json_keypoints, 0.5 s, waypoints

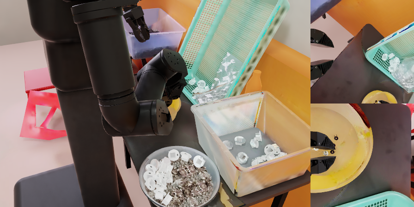R 267 48 26, 2 50 -87, 100 -4 0, 14. L 333 394 162, 27 -40 -88, -82 -58 1, 27. Camera -104 -782 686, 31 75 -58, 92 -39 0
{"right": {"points": [264.8, -11.2, 129.9, 250.3, 49.2, 25.8, 284.5, 47.8, 25.9]}, "left": {"points": [300.9, 441.9, 267.2, 314.1, 380.8, 162.1, 352.5, 408.0, 161.6]}}

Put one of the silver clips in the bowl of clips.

{"right": {"points": [248.3, -56.4, 176.4, 240.7, 3.9, 72.4, 260.7, 3.2, 72.4]}, "left": {"points": [253.6, 351.9, 247.7, 255.0, 287.8, 143.5, 298.7, 306.7, 143.3]}}
